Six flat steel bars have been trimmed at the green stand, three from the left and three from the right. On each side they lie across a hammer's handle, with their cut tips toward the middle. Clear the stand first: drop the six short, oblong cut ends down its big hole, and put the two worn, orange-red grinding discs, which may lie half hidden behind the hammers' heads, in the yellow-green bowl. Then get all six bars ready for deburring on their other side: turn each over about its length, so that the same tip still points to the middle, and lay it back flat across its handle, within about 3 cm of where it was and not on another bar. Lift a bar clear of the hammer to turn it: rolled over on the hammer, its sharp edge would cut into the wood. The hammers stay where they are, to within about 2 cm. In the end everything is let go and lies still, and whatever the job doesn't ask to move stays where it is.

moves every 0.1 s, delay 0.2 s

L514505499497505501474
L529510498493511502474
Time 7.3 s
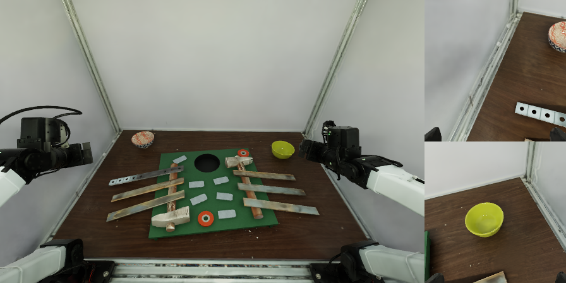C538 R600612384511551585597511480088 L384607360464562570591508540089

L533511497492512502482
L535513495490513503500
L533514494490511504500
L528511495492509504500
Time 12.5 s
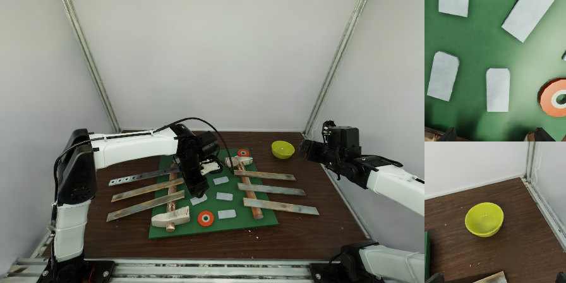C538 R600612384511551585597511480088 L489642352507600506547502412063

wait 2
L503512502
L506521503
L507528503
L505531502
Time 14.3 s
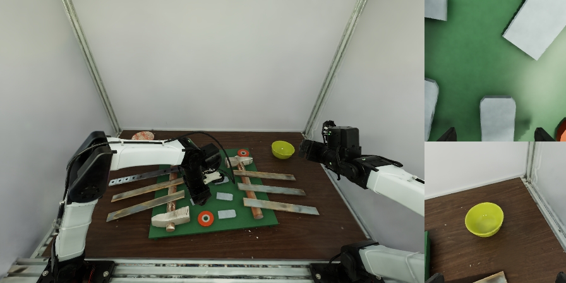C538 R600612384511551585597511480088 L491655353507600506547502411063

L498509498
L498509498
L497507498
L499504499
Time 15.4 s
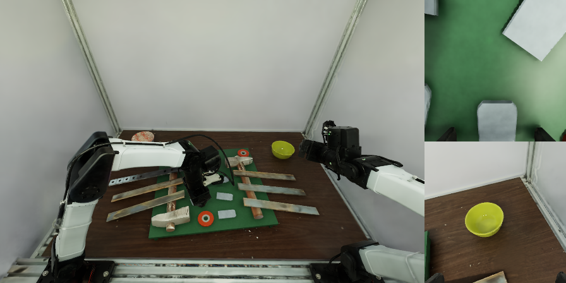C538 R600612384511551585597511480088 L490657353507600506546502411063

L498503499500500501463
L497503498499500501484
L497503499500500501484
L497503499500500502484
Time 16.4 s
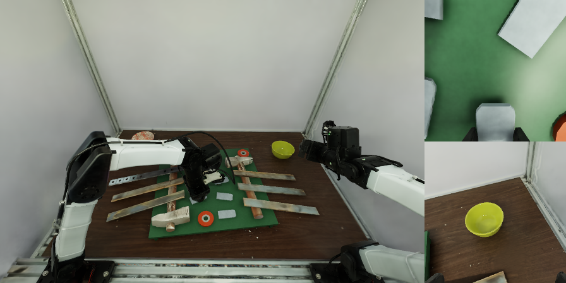C538 R600612384511551585597511480088 L493650354510599507545502411029

L496489543505508500490
L498493542505508500490
L501492545506510498490
L503491547507510497490
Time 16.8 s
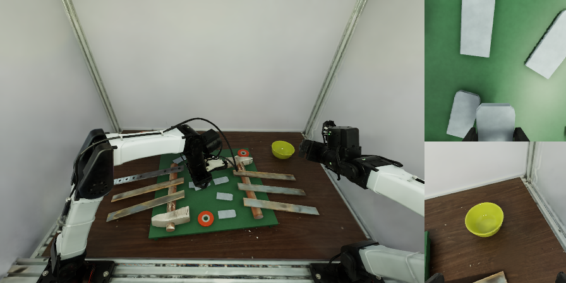C538 R600612384511551585597511480088 L494647364512599510541504409029

L504490545507510496490
L505492546507510496490
L505494545507510496490
L507493543507510495490
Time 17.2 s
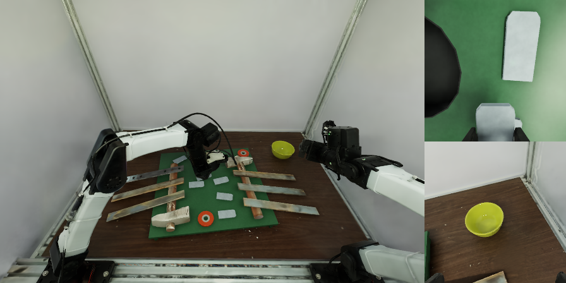C538 R600612384511551585597511480088 L495649378515598514534509406029

L503492532506508496490
L503492526505507496490
L503492523505506496490
L506491525506505495490
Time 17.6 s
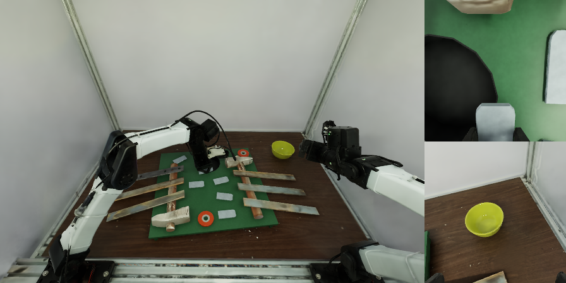C538 R600612384511551585597511480088 L496652388517597516527511404029

L505493523505504495490
L503491522505503495490
L503489522505502495490
L504488521505502495490
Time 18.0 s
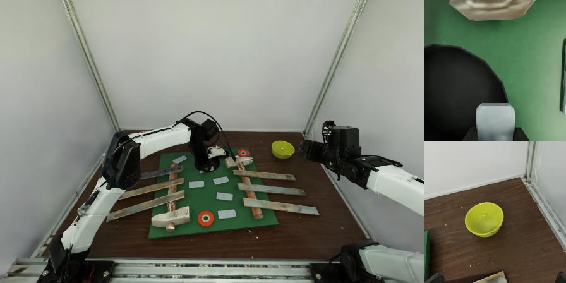C538 R600612384511551585597511480088 L498655391519597517524512404029

L505488521505502495490
L504489520505502496490
L503489518505502496490
L501489515504501497490
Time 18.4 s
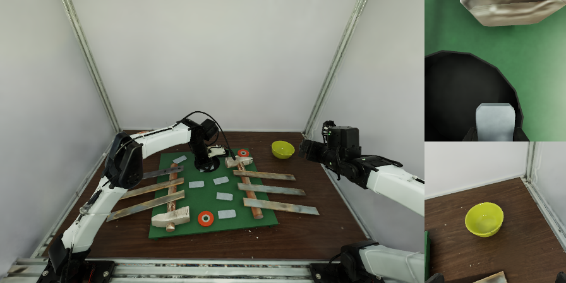C538 R600612384511551585597511480088 L498655394521596518522513403029

L500489513503501497490
L500488512503500497490
L500485512504500497490
L500484512504500496490
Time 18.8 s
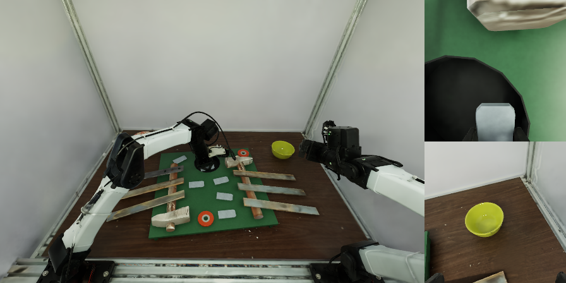C538 R600612384511551585597511480088 L499656395521596518521514403029

L500486510503500497490
L501488507502500497490
L502490504
L501496499
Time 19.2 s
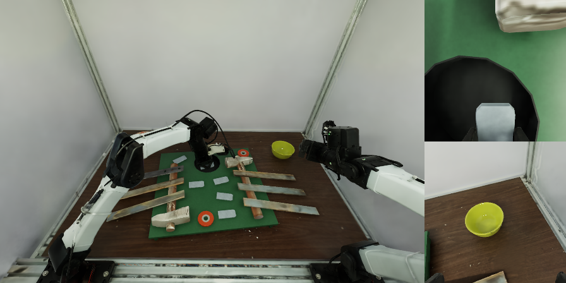C538 R600612384511551585597511480088 L498653398523595521522516404029

L500501496
L499501497
L499501497
L498501498
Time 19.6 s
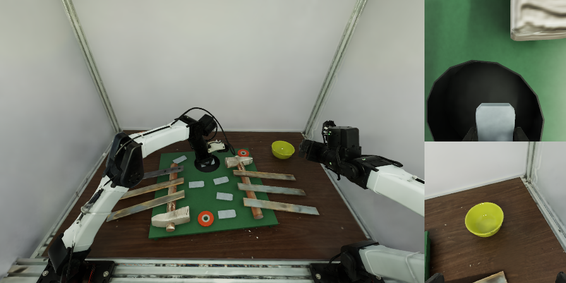C538 R600612384511551585597511480088 L499652398525594522522516404029

L498502498
L498501498
L498501498
L499501498
L498501498
L499501498
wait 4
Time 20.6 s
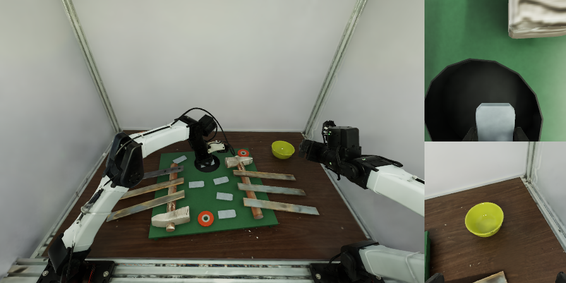C538 R600612384511551585597511480088 L499653398524595521522516404029

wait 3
L500498501501500500535
L500498501501500500535
L500498501501500500529
L500498501
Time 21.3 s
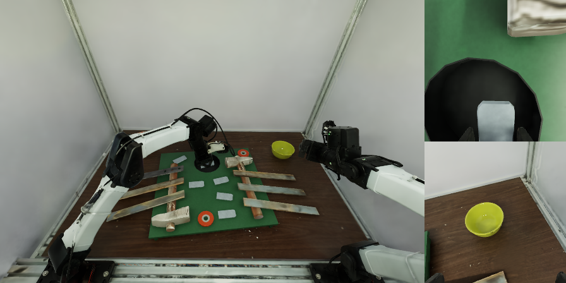C538 R600612384511551585597511480088 L499653398524595521522515404061

L500498501
L500498501
L500497502
L507481493501499499500
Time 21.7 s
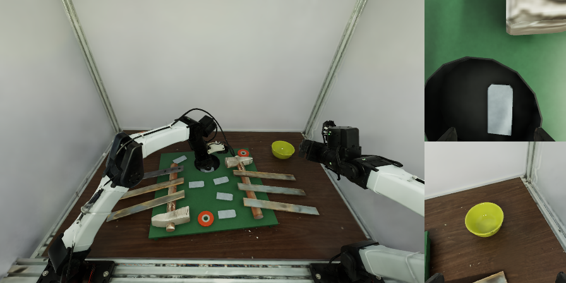C538 R600612384511551585597511480088 L498654398524595520522515404062

L513467484500498498500
L520463473498496498500
L528463464497495497500
L526472463496495498500
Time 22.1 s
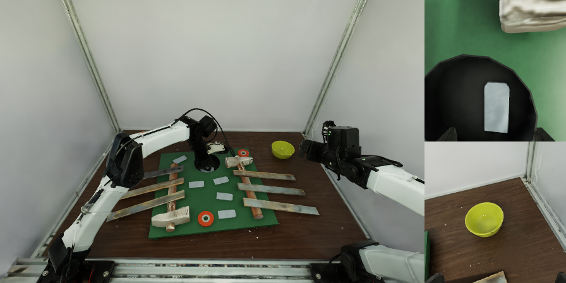C538 R600612384511551585597511480088 L500650395524595519523514404062

L524485461493494500500
L522494463492493501500
L520499468492493501500
L516516472491494503500
